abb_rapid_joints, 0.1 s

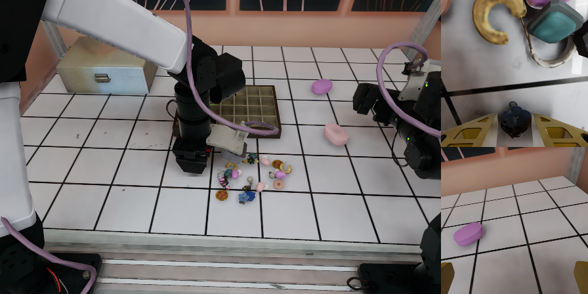R joints -5 90 12 65 2 7, 362 -337 101, 97 -11 -22, -13 -98 -11, 93. L joints -46 110 70 -50 0 52, 236 66 12, 0 0 -100, -99 13 0, 21. Camera -151 4 468, 69 3 -72, 3 -100 -1
T_ROB_R: MoveAbsJ [-4.7,89.5,11.9,65.0,2.1,7.3], vmax, fine, tool0;
T_ROB_R: g_MoveTo 93.0;
T_ROB_L: MoveAbsJ [-46.1,110.1,69.7,-49.5,-0.1,51.8], vmax, fine, tool0;
T_ROB_L: g_MoveTo 21.0;

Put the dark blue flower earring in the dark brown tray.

T_ROB_L: g_MoveTo 15.9;
